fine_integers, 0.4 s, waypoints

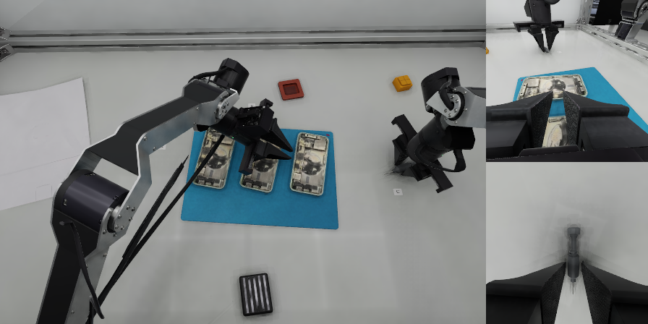R 372 -329 13, 2 -3 -100, -94 -34 -1, 25. L 392 -73 49, -23 -83 -51, -96 29 -4, 19. Camera 106 23 636, 41 0 -91, -1 -100 0
37226,-32931,1255,25608,-17945,594,2545,39231,-7326,4911,12994,-17896,7803,1898

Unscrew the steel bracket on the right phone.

37071,-32972,5097,26490,-18112,-253,2464,39233,-7336,4905,12992,-17898,7797,1834
